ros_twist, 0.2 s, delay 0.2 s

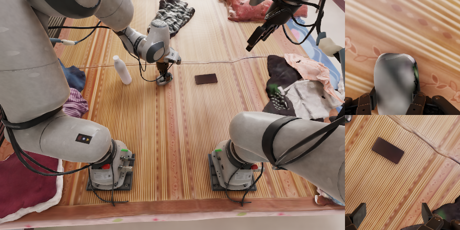R 399 -350 329, 11 2 -99, 60 -80 5, 89. L 489 53 11, 0 0 -100, -86 -51 0, 54. Camera -96 -6 712, 41 0 -91, 0 -100 0

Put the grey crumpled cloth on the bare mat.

right_twist: {linear: {x: 0.000, y: 0.000, z: 0.000}, angular: {x: 0.00, y: 0.00, z: 0.00}}
right_gripper: {position: 0.089}
left_twist: {linear: {x: 0.007, y: -0.003, z: 0.005}, angular: {x: -0.01, y: -0.03, z: 0.00}}
left_gripper: {position: 0.089}
